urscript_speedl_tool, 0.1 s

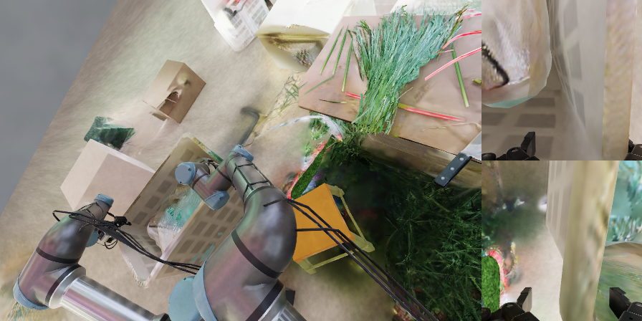R -602 813 481, -7 92 39, -72 -31 61, 87. L -1289 803 317, -9 99 10, -71 0 -71, 88. Camera 1134, -49 73 47, 83 56 0

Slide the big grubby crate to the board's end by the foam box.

speedl(in_tool([-0.034, -0.004, 0.006, 0.00, 0.00, 0.00]), a=5) # right
rq_move(1) # right
speedl(in_tool([0.007, -0.032, -0.003, 0.00, 0.00, 0.00]), a=5) # left
rq_move(0) # left
